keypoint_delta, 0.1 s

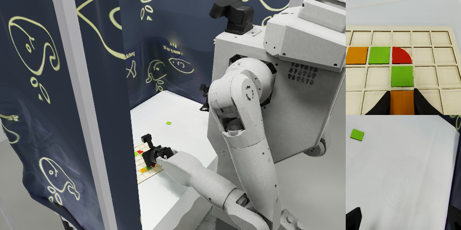R 166 815 1311, -61 64 46, 25 -40 88, 89. L -126 928 1006, -47 59 65, 79 -4 61, 24. Camera 949, 0 56 83, 100 0 0

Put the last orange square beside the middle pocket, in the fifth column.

R500500500500500500500500500 L500500500511499508489501492
